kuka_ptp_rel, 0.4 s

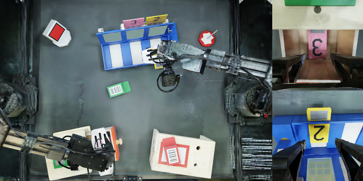R joints -22 13 18 -10 53 -114, 179 -105 60, 17 3 -99, -15 99 1, 56. L joints -23 19 7 -3 68 146, -169 97 61, -2 11 -99, 98 19 1, 50. Camera -1 1 853, 5 -2 -100, 0 -100 2

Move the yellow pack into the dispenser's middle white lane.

R: PTP_REL {A1 -0.27, A2 1.71, A3 0.57, A4 -0.31, A5 -2.28, A6 0.22}
R: GRIP(57.4)
L: GRIP(49.6)
